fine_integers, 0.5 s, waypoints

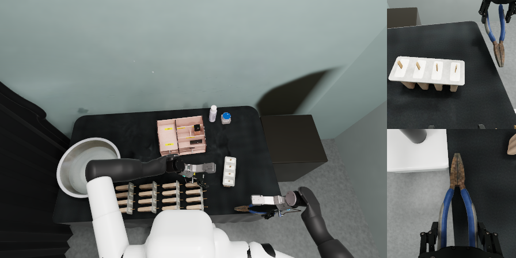R 193 -370 113, 0 28 -96, 100 -5 -1, 65. L 348 -99 105, -5 -64 -77, -100 9 -1, 72. Camera 54 -21 1227, 47 -1 -88, -2 -100 0
19304,-37040,11294,-21196,-20079,-2907,6487,34769,-9908,10536,17217,-18905,6367,7171

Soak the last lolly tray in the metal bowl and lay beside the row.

19420,-37033,11375,-21182,-20106,-2947,5416,38003,-12346,11227,15079,-17126,8097,7240
